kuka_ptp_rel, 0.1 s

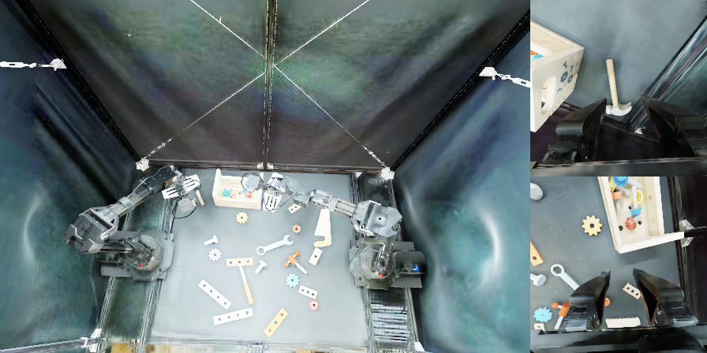R joints -26 16 -7 0 62 -11, 217 -16 162, 15 28 -95, 97 -25 7, 35. L joints 59 -12 38 0 58 122, 253 322 102, 9 -6 -99, -44 89 -9, 52. Camera -213 -5 1246, 44 0 -90, 3 -100 2

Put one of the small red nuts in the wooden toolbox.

R: PTP_REL {A1 0.21, A2 -1.35, A3 2.97, A4 -0.06, A5 -0.51, A6 1.18}
R: GRIP(51.3)
L: PTP_REL {A1 0.07, A2 0.01, A3 -0.10, A4 -0.01, A5 0.09, A6 0.08}
